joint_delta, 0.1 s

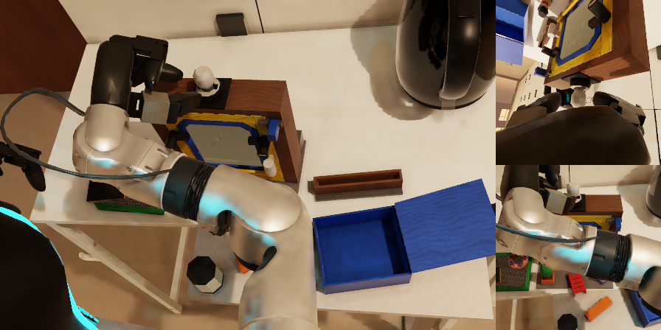R joints -78 -1 63 18 -96 15 66, 358 55 243, 46 -60 -65, 73 68 -11, 43, tips -31 57 128, -29 108 123, -56 44 54. L joints 24 72 28 -8 -3 -15 -37, 212 270 170, -14 -32 -94, 92 -39 -1, 31, tips 7 67 131, 4 106 135, 43 41 59. Camera 22 -196 708, 44 27 -86, 21 -96 -20

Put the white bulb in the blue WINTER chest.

R490499500510493502500496t500499500i500500500m500500500 L500500500500500500500497t500500500i500500500
